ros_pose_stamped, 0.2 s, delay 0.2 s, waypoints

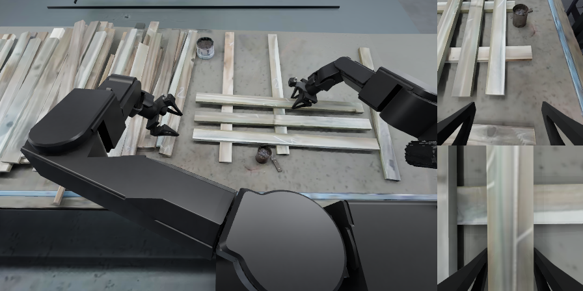R 575 -41 35, 1 43 -90, 100 -5 -1, 49. L 379 427 160, -3 -71 -70, -100 5 -1, 80. Camera -3 277 752, 45 1 -89, 1 -100 -1
right_pose: {position: {x: 0.5746, y: -0.0407, z: 0.0346}, orientation: {x: -0.707, y: -0.671, z: -0.157, w: 0.156}}
right_gripper: {position: 0.0487}
left_pose: {position: {x: 0.3794, y: 0.4269, z: 0.1597}, orientation: {x: 0.634, y: -0.671, z: 0.268, w: 0.276}}
left_gripper: {position: 0.0798}

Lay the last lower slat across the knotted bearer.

right_pose: {position: {x: 0.5751, y: -0.0407, z: 0.0352}, orientation: {x: -0.707, y: -0.672, z: -0.156, w: 0.156}}
right_gripper: {position: 0.0810}
left_pose: {position: {x: 0.3795, y: 0.4268, z: 0.1599}, orientation: {x: 0.634, y: -0.672, z: 0.266, w: 0.275}}
left_gripper: {position: 0.0815}
